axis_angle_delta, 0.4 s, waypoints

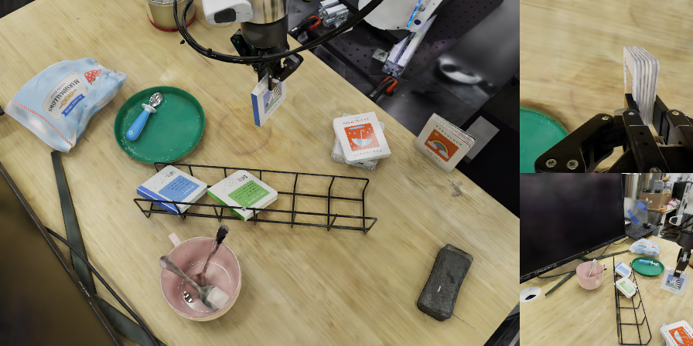R 426 36 139, -4 7 -100, -23 97 8, 17. Camera 774 402 757, -30 -34 -89, -75 66 0

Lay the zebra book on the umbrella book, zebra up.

position: -5.3 6.8 0.3; rotation: 0.79 0.43 0.44 25.4; gripper: 0.0
